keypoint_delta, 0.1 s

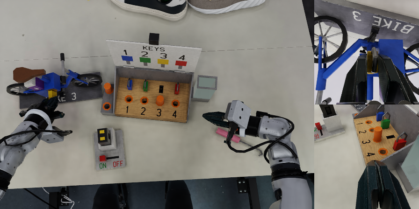R 130 721 166, -88 37 29, 32 2 95, 0. L -291 761 224, 10 65 75, -95 28 -12, 12. Camera 835, 0 96 27, 100 0 0

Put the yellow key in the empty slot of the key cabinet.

R537483500506498525511498524 L502501491510499501488505498
